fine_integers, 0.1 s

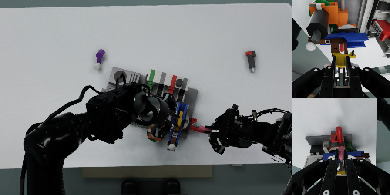R 314 -172 122, 19 46 -87, -93 36 -1, 13. L 341 -62 157, -8 -49 -87, 96 -27 7, 23. Camera 186 27 1243, 21 0 -98, -1 -100 0
31374,-17225,12176,-15146,22074,3981,1328,34102,-6249,15712,21945,16304,-5190,2333

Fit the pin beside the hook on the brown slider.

30198,-15682,12638,-16256,21408,4277,0,34107,-6258,15727,21934,16317,-5196,0
